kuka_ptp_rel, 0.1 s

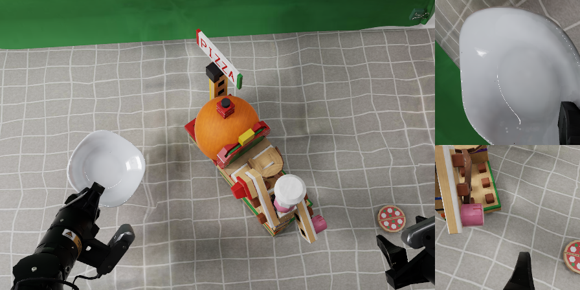R joints -7 48 -31 31 39 -43, 242 -250 169, 66 24 -71, 34 -94 0, 64. L joints -10 80 -34 90 1 32, 356 242 97, 73 -10 -68, -49 61 -62, 3. Camera 94 41 929, 38 -3 -92, -7 -100 0

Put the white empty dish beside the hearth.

R: PTP_REL {A1 0.10, A2 -0.09, A3 0.12, A4 -0.06, A5 -0.07, A6 0.11}
L: PTP_REL {A1 -0.97, A2 0.29, A3 0.09, A4 0.05, A5 -1.09, A6 -0.46}
L: GRIP(0.0)
